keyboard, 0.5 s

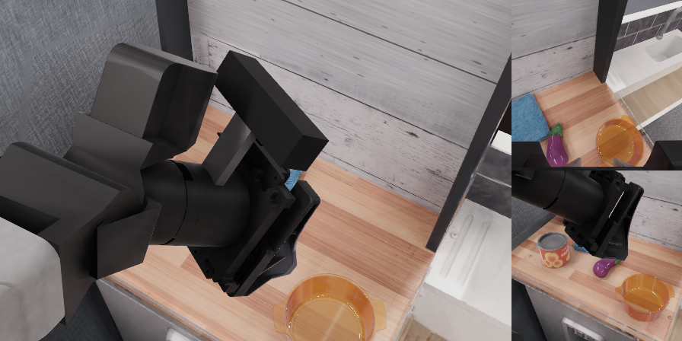R 14 478 256, 69 64 33, 50 -8 -86, 36. Camera 600, 0 81 58, 100 0 0

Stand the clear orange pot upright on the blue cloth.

> a1 f14 s1 k1 q1 j1 x3
